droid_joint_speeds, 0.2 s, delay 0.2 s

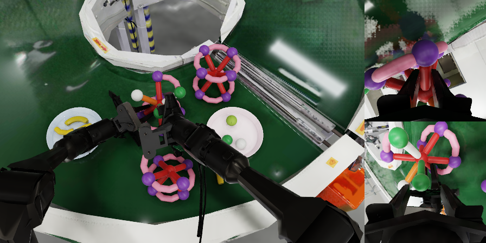R joints 40 104 -77 -12 23 -54, 403 16 152, 62 38 -68, -71 -9 -70, 52. L joints -12 125 -67 64 -45 -9, 485 60 48, 58 -74 -35, 79 42 43, 17. Camera 52 -24 838, 44 -2 -90, -6 -100 -1

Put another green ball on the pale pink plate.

[-0.01, 0.08, -0.04, 0.05, 0.00, -0.01, 0.43, 0.00, 0.00, 0.00, 0.00, 0.00, 0.00, 1.00]
